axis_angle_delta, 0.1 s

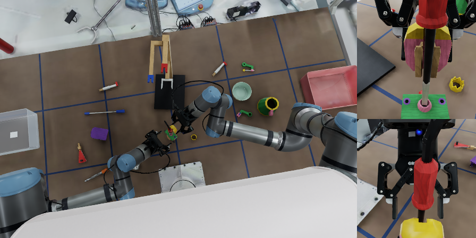R 316 -9 187, -31 64 -70, 90 44 0, 46. L 283 50 129, 34 -62 -70, -88 -48 0, 82. Camera 155 -8 1347, 18 -3 -98, -18 -98 -1

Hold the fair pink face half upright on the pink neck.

right position: -0.2 0.3 0.2; rotation: 0.80 -0.43 0.42 0.2; gripper: 0.7
left position: 0.0 0.0 0.0; rotation: 0.21 0.74 -0.64 0.1; gripper: 8.2
